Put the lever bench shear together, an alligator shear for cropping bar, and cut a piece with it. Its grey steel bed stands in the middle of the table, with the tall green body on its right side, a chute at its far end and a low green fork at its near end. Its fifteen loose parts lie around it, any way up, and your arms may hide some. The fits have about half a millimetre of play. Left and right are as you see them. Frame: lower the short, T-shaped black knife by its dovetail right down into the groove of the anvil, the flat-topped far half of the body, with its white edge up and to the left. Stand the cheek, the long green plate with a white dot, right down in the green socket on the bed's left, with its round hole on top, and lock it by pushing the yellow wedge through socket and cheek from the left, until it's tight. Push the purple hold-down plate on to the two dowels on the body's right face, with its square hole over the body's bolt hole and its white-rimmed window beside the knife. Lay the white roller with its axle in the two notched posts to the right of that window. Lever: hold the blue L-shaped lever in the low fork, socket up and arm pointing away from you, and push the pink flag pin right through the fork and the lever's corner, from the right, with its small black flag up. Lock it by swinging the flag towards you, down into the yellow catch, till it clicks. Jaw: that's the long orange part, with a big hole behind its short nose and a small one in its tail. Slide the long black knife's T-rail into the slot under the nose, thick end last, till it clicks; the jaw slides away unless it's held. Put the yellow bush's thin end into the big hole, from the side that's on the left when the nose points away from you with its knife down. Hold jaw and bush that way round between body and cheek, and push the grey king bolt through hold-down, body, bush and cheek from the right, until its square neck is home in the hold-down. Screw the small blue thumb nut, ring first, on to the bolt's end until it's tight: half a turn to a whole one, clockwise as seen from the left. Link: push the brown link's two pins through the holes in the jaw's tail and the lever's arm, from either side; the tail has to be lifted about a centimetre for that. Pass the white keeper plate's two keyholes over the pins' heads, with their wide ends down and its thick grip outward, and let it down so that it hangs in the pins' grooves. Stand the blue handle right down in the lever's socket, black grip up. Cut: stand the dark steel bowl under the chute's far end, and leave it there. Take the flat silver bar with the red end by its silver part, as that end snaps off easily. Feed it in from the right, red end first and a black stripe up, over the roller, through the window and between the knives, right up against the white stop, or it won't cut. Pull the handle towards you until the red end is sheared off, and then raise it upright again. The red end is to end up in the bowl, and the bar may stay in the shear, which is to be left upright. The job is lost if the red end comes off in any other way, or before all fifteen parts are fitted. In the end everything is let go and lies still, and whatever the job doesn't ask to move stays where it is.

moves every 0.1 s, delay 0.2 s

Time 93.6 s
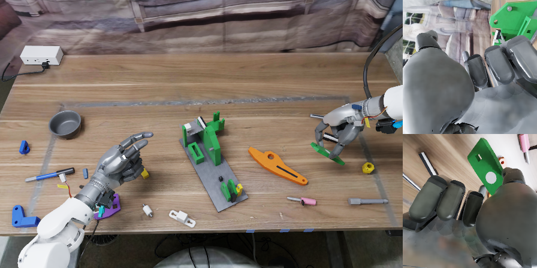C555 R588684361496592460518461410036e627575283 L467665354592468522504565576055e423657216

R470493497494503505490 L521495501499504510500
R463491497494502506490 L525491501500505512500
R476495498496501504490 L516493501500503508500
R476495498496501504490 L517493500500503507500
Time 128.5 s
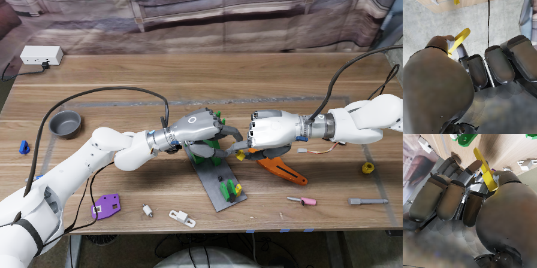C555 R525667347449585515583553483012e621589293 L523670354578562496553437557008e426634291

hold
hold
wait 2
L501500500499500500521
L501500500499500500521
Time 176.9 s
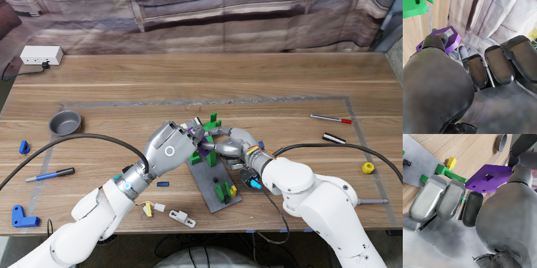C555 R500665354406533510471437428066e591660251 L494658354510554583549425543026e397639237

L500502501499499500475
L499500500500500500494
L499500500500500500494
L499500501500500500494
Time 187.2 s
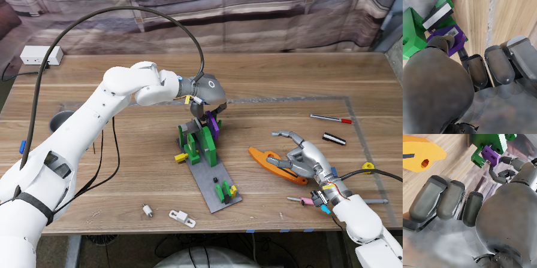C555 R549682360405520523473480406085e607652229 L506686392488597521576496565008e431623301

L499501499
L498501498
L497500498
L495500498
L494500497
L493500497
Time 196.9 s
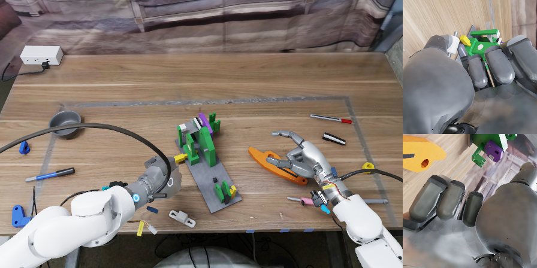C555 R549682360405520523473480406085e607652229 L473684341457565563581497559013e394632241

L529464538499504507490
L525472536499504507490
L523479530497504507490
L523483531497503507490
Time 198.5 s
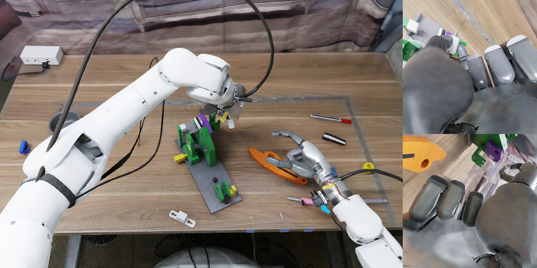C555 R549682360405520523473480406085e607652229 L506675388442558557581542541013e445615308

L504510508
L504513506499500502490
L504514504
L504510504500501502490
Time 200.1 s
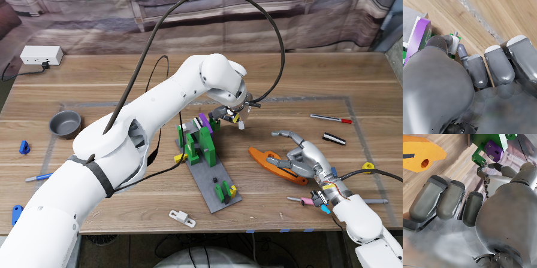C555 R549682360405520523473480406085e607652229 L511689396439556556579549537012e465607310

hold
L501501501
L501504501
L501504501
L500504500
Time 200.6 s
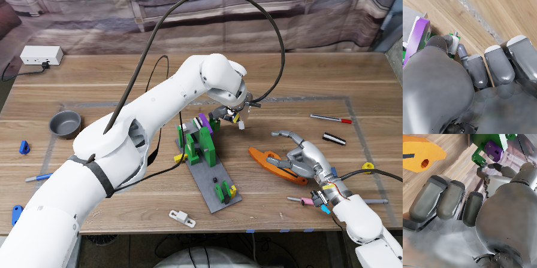C555 R549682360405520523473480406085e607652229 L511690396439556556579549537012e466607309

L500505500
L500507500
L500508499
L500500500
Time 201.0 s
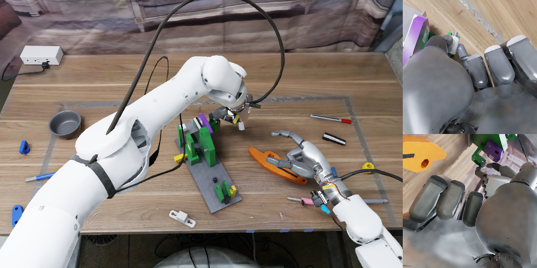C555 R549682360405520523473480406085e607652229 L511691396439557556579549537012e466607309

L500500500
hold
hold
hold
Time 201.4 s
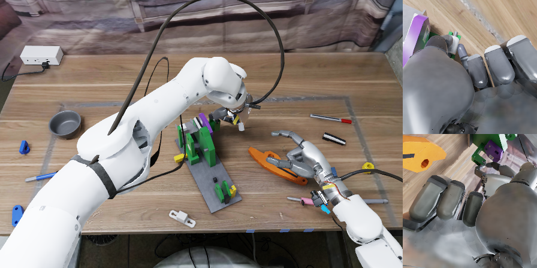C555 R549682360405520523473480406085e607652229 L511692396439556556579549537012e467607309

L501501500
L501502500
L500504500
L500500500
hold
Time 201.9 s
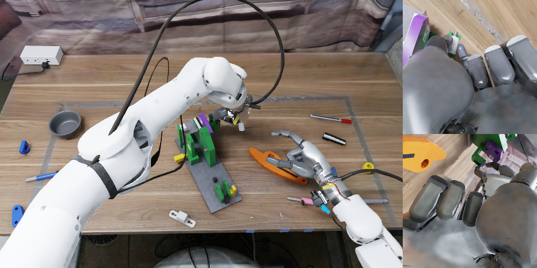C555 R549682360405520523473480406085e607652229 L511692396439556556579549537012e467607309

hold
hold
hold
L499501500
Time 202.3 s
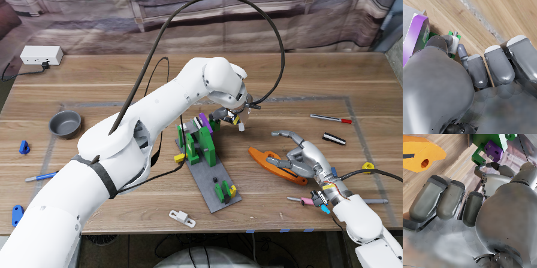C555 R549682360405520523473480406085e607652229 L511692396439556556579549537012e467607309

L498501499
L498503499
L499504499
L499505500
L499506500
L499504500
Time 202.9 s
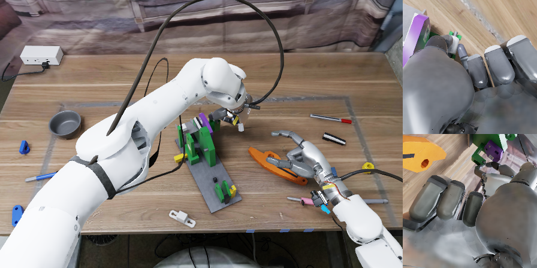C555 R549682360405520523473480406085e607652229 L511692396439556556579549537012e466608309

L499502499
hold
hold
hold
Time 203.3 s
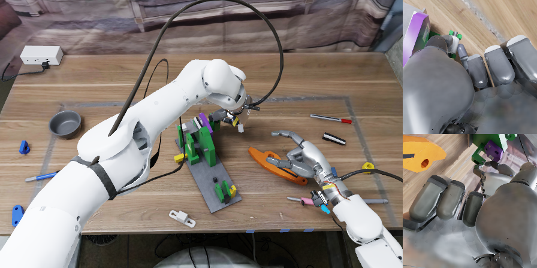C555 R549682360405520523473480406085e607652229 L511693396439556556579549537012e467608309

hold
L500501500500500500526
L500501500500500500526
L499501500500500500518
hold
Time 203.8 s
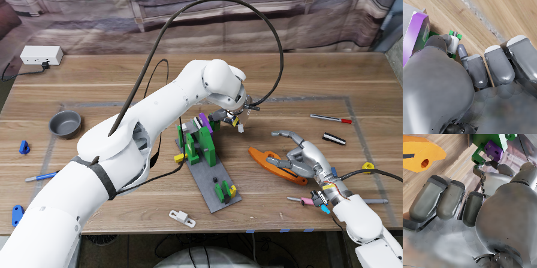C555 R549682360405520523473480406085e607652229 L511693396439556556579549537024e467608309

hold
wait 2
L503495497
L505490495
L511481491
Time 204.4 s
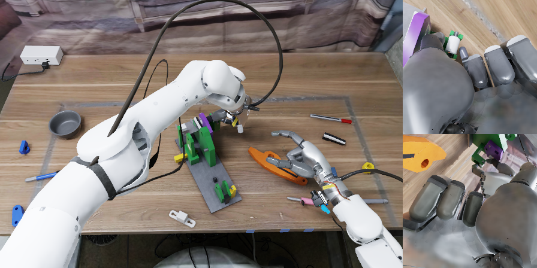C555 R549682360405520523473480406085e607652229 L511693396439556556579549537034e466608309

L514474488
L503471486500497498507
L490471486499494497507
L481471488500492496500
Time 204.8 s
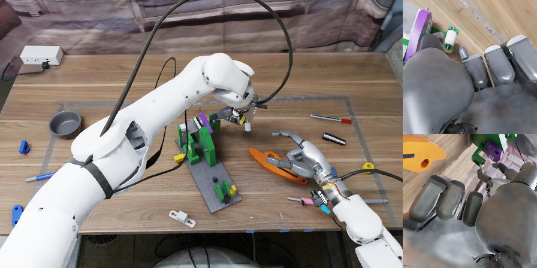C555 R549682360405520523473480406085e607652229 L514685392438556555578549538035e463609309

L490481493500495497500
L488484491500495497500
L481481486499493497500
L476477486500491496500
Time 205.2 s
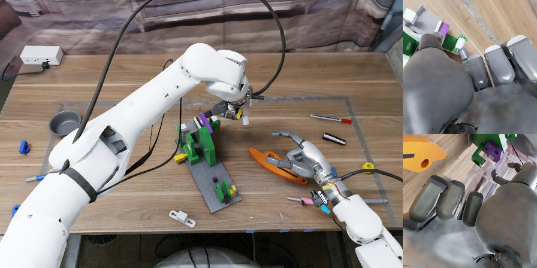C555 R549682360405520523473480406085e607652229 L509676387435559549576547544039e454613309

L485485492501494497500
L484487491500494497500e473499499
L478485485499492496500e465496498
L468480488501490498500
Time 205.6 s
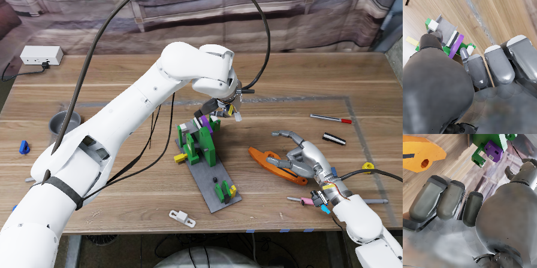C555 R549682360405520523473480406085e607652229 L502669381434562542573544552039e445617307

L481487492501494498500
L483491490501495497500
L476490485500492497500e465491493
L469487484500490496500e458486492
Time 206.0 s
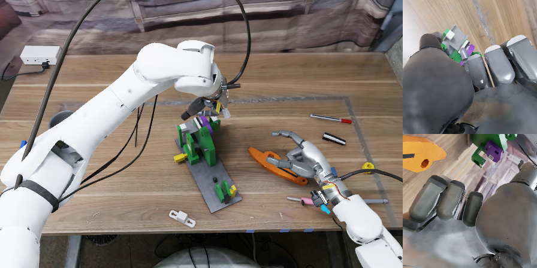C555 R549682360405520523473480406085e607652229 L493663376432564534569541559039e434617305

L477489492501494499500
L479492490500494499500
L474493486500492497500
L467493484500490496500e461486483
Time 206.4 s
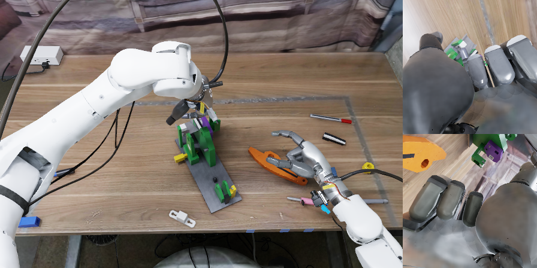C555 R549682360405520523473480406085e607652229 L484660370431568526564539566039e421614301

L479496489500494498500e471481490
L477496491501495499500
L473497486500493497500
L465498484500490497500
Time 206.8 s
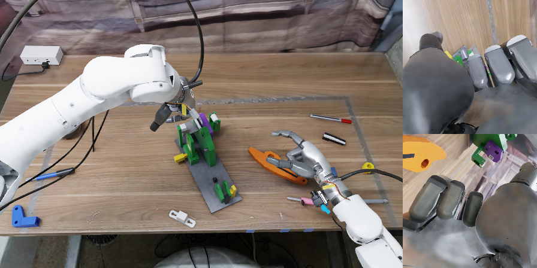C555 R549682360405520523473480406085e607652229 L475658365431570519558537573039e412611296

L478499490500494498500e477483485
L479502490500494498500e476479483
L471502488500493498500
L465503484500491498500
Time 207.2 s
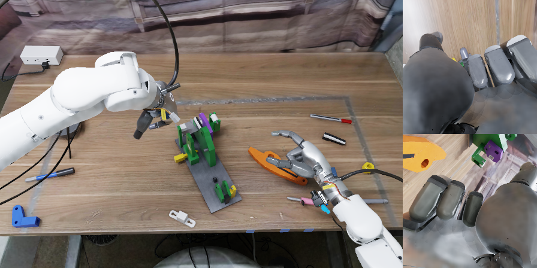C555 R549682360405520523473480406085e607652229 L465658359433573512552535578039e402608288

L478502490500494498500
R506503495499499495460 L479505490500495498500
R511506491499498490460 L473507487500493497500e481486473
R515507490499498488475 L466509484499491497500e479483467
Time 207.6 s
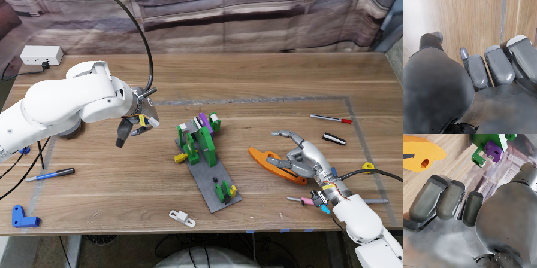C555 R549683359405521523473480406073e608652229 L454659353435576505545533583039e393603278

R510504493499499493491 L478505490499495499500
R510504493499499493500 L478507491500495499500
R511507490499498490500 L474511488500494497500
R515508489499498488500 L466513485499492498500
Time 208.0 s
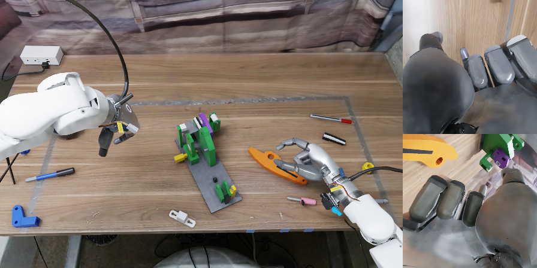C555 R554685356408533520473483405035e613648227 L444662348437578499538532587039e387599267

R510505493499499492500 L478507490499494499500
R509504493499499492500 L479509490499495498500
R511506491499498490500 L475512489500494497500
R514507490499498489500 L466515486500492498500
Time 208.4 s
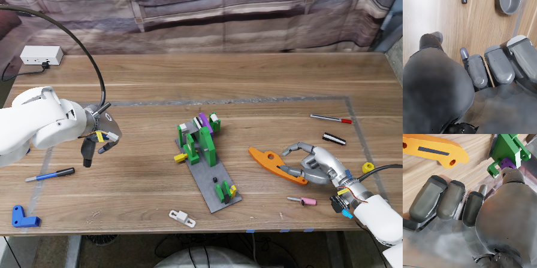C555 R558687353413545518473486405035e617643225 L434666343440580493531531590039e384595257

R510505493500499493500 L475511489500494498500e499516472
R509505492500498492500 L469514486500493498500e499515467
R512507490499498490500 L464517484499491497500e499518463
R515507490498498488500 L458521482499490497500e501535460
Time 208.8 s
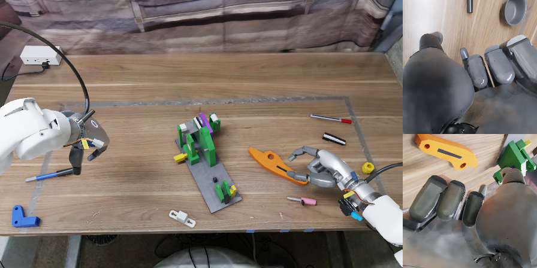C555 R562689351418555516474489404035e620639224 L427669340442581490527531591040e383598250

R509505493499499492500 L466516486499492497500e502536468
R508504493499498493500 L468517485499492497500
R511507490499498490500 L471516488500493497500
R515507489499498488500 L470519487499492497500
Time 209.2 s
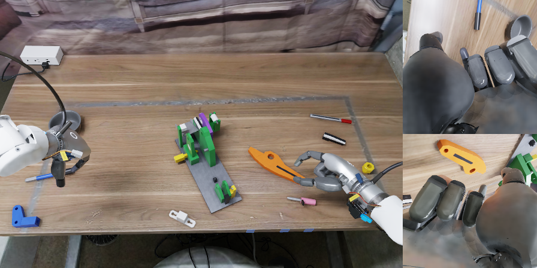C555 R567692348427567513475492404035e624634222 L415676335446583484519531593040e384609238

R509504492499498493500 L480512492499495498500e506521485
R509504493499498493500 L480512492500495498500e506520486
R511507491499498490500 L476515492501494497500
R513508489499498488500 L470520489500493497500
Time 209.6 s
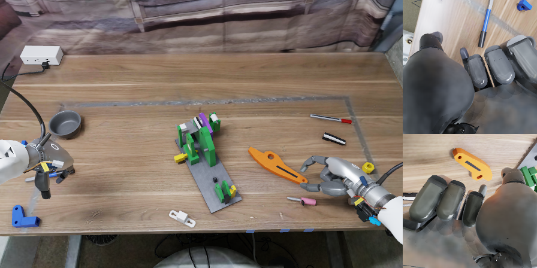C555 R572694344435576511477494403035e626629221 L406682330450584479513531594040e386617230

R508505492499498493500 L480514492499496498500
R508504492499498493500 L480514492499496498500
R512506490499498490500 L476518492500495498500
R513507490499498489500 L472522489499494498500
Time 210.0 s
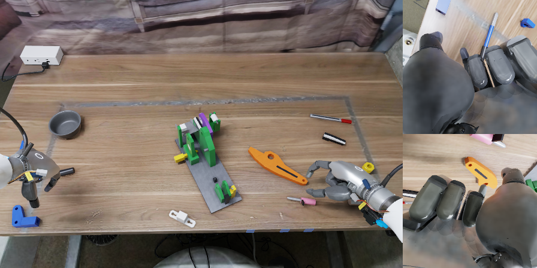C555 R576697342446583509479497402035e628626219 L397688326454586476507530595040e388622225

R508505493499499493500 L482515492499496498500
R505507494499499494500 L486513494500497499500
R504509494499499494500 L488514495500497500500
R504509495499499495500 L489515494
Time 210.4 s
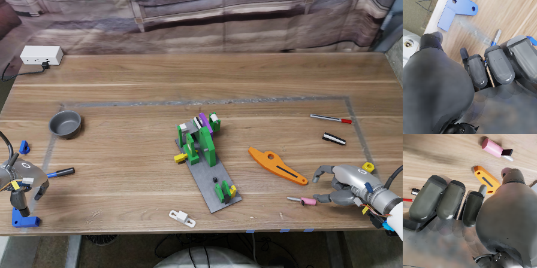C555 R581699339456590508480499402035e629623218 L389695323458587473503531595040e389623221

R503508495499499496500 L492512496500498499500
R502507496499499497500 L493510496
R501506497500499498500 L494508496
R501505497500499498500 L495507497
